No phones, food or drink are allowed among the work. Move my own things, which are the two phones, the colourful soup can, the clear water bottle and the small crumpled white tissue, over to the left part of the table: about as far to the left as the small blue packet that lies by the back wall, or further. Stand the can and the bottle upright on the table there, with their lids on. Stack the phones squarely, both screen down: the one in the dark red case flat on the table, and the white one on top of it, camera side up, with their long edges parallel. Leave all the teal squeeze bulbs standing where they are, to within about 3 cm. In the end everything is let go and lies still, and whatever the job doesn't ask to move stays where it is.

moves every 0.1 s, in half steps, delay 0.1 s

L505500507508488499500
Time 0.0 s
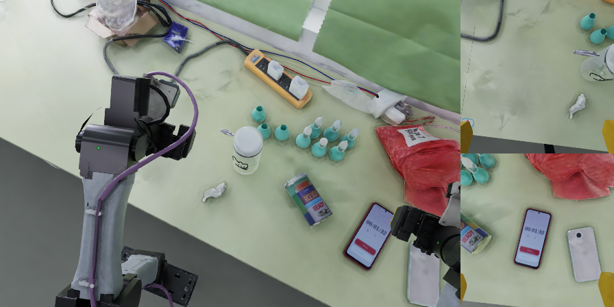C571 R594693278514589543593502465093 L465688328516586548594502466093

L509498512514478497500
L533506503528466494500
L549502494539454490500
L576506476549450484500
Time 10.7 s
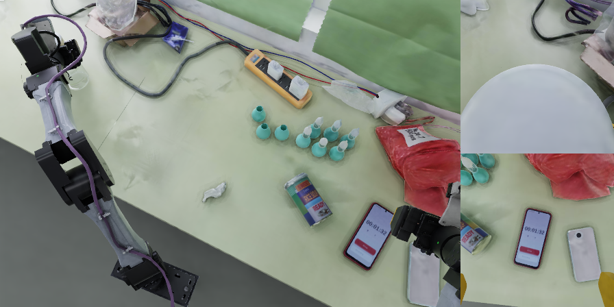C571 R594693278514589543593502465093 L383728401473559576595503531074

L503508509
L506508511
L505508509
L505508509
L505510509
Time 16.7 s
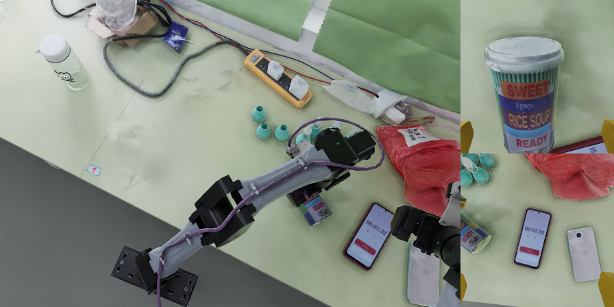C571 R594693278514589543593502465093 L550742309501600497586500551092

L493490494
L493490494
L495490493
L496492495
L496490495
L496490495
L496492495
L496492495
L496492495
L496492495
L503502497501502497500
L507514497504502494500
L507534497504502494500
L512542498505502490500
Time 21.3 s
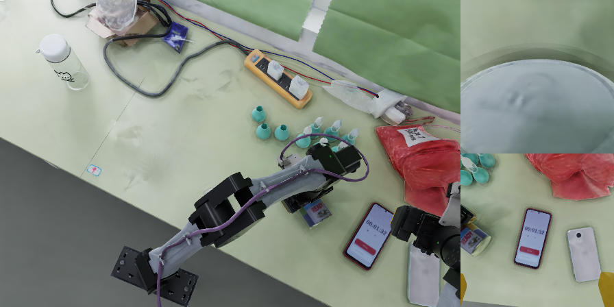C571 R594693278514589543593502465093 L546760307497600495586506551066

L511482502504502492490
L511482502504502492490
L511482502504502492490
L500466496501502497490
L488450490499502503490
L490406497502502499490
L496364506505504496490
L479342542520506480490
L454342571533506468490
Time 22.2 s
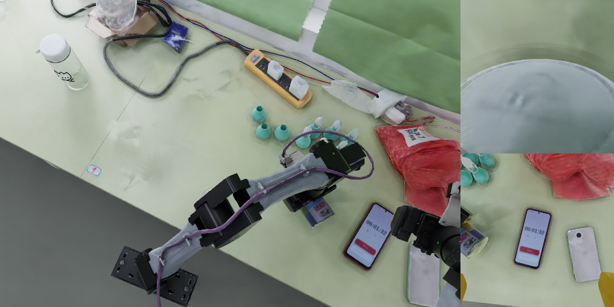C571 R594693278514589543593502465093 L548752307498600496586504550066

L401380588540506470490
L374420615547502472490
L363456624549500477490
L369468624552502480490
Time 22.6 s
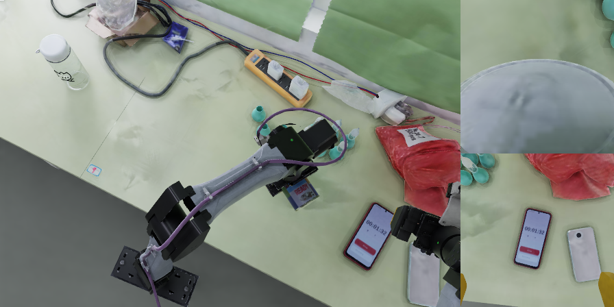C571 R594693278514589543593502465093 L531734315513599508585485550066

L378466620557506481490
L381458621561506481490
L377452623565506484490
L373452624569504489490
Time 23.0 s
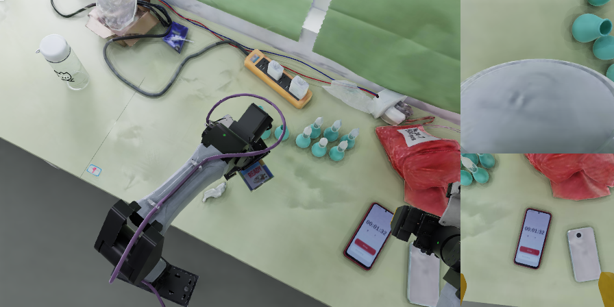C571 R594693278514589543593502465093 L505733328518595525582471549066

L370454621571504495490
L369454617572504499490
L367450614572504505490
L365444614574504511490
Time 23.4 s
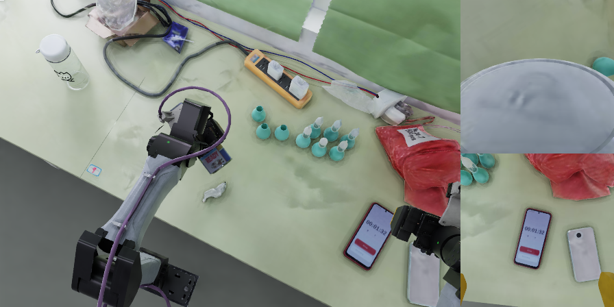C571 R594693278514589543593502465093 L479734339516587546580461546066

L362436611577502516490
L355430610579500522490
L347424606580498530490
L342416602580496536490
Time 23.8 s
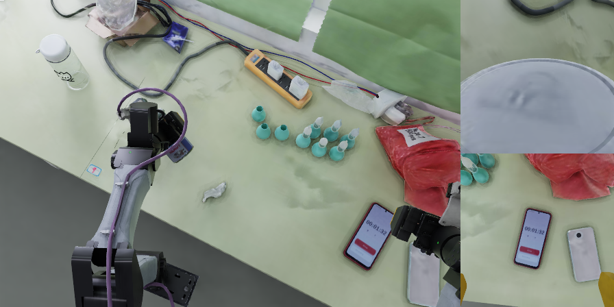C571 R594693278514589543593502465093 L454735348506577563580458543066

L336410598579492545490
L330410593576490550490
L325416585570486557490
L318420574566482563490
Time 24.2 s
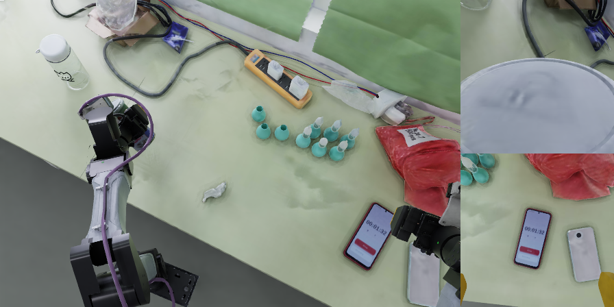C571 R594693278514589543593502465093 L428733355488561578582462542066

L316416562562480569490
L313406555562476575490
L308400546560472580490
L306396536557468585490
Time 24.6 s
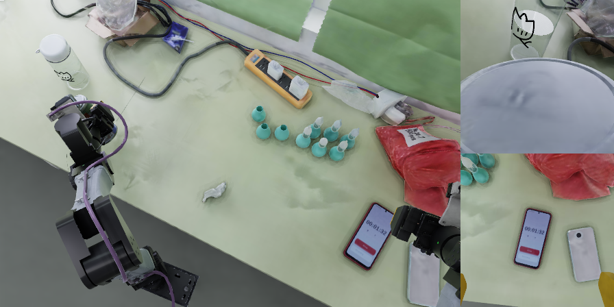C571 R594693278514589543593502465093 L402736359468546583585475547066

L304392530556464586490
L301382527557462590490
L331404527553466580490
L365434521549472569490
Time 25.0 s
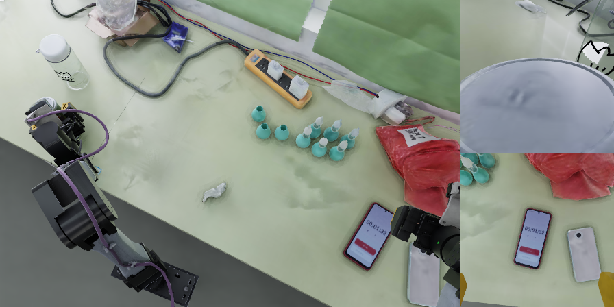C571 R594693278514589543593502465093 L377742361448530580582492557066

L417460512539482552490
L450478508531488537490
L468488499522490526490
L471498496516490520490
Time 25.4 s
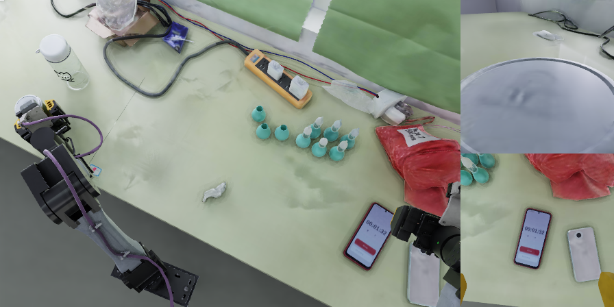C571 R594693278514589543593502465093 L366743364440512579580499561066

L472506493512490515490
L474514493508490510490
L474514493505490509490
L475514490505490507490
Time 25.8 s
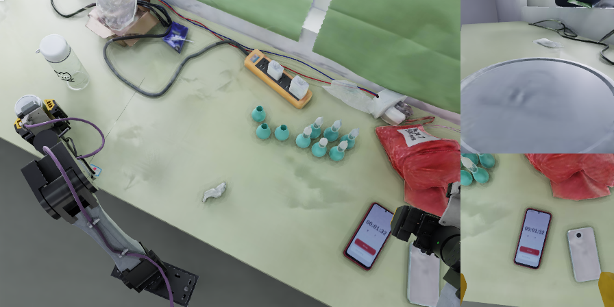C571 R594693278514589543593502465093 L366743365440507579580500560066

L475514490505490507490
L475514490504490505490
L475514490504490505490
L475514490504490505490
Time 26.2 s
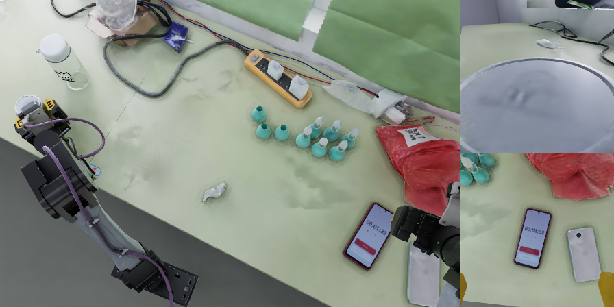C571 R594693278514589543593502465093 L366743365440506580580500560066

L475514490504490505490
L475514490504490505490
L475514490504490505490
L475514490504490505490
L479514489501492504490
L485514489501492502490
L489514489497494499490
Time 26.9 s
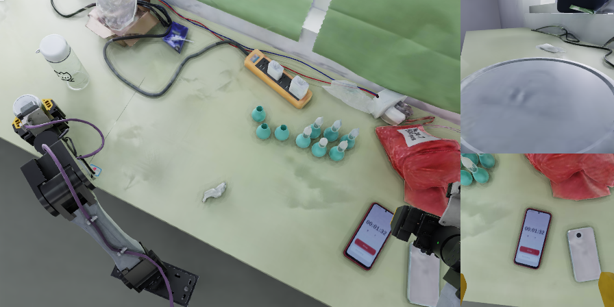C571 R594693278514589543593502465093 L364743365438502579579501562066

L490514491
L490514491
L492514490
L492514490
L492514490
L492514490
L492514490
L493514492
L493514494
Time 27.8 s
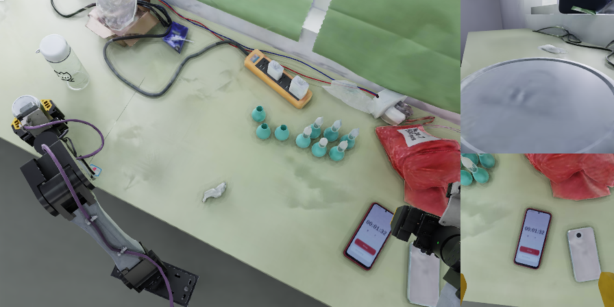C571 R594693278514589543593502465093 L364743365437502578578501563066

L496514495
L499514498
L499514498
L499514498497500497528
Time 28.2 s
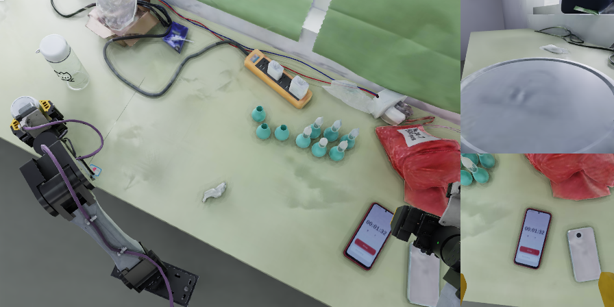C571 R594693278514589543593502465093 L363743364437502577577501563066

L501514497497500497528
L501514497497500499524
L508506504
L519516499487504488500
